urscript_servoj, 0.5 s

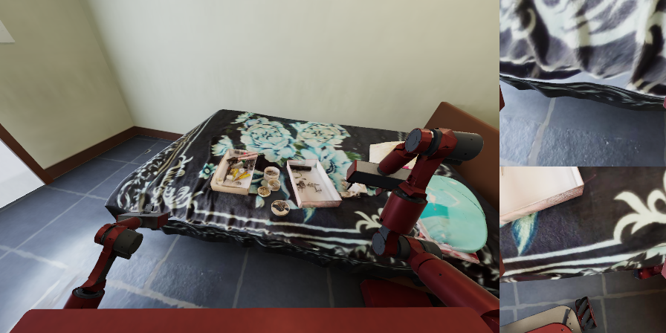R joints 151 -81 -83 -104 -8 142 1, 540 -425 268, 38 -14 -91, -35 -94 0, 92. L joints -88 -86 109 -125 13 76 -17, 576 421 71, 74 1 -67, -1 -100 -3, 92. Torso joints 386. Base. Camera 88 2 720, 79 0 -61, 0 -100 0
servoj([2.6375, -1.4053, -1.4533, -1.8123, -0.1350, 2.4696, 0.0242]) # right
rq_move(1) # right
servoj([-1.5406, -1.4999, 1.9056, -2.1755, 0.2277, 1.3321, -0.2923]) # left
rq_move(1) # left
set_torso([0.386])
set_base([0.000, 0.000, 0.0000])

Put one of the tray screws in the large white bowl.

set_base([0.024, 0.006, 0.0229])
